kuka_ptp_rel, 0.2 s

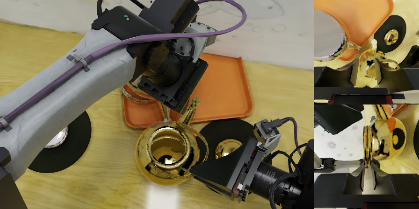R joints -8 70 15 13 -70 53, 206 -89 126, 39 89 -23, -13 -19 -97, 19. L joints -32 113 96 -53 15 -2, 337 -33 123, 15 -39 -91, -55 -80 26, 44. Camera 100 -23 699, 37 4 -93, 10 -100 0

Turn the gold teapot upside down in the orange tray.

R: PTP_REL {A1 0.07, A2 2.21, A3 -0.86, A4 3.12, A5 0.14, A6 0.17}
R: GRIP(0.0)
L: PTP_REL {A1 -0.07, A2 -0.10, A3 -0.85, A4 0.88, A5 0.05, A6 0.05}
L: GRIP(44.2)
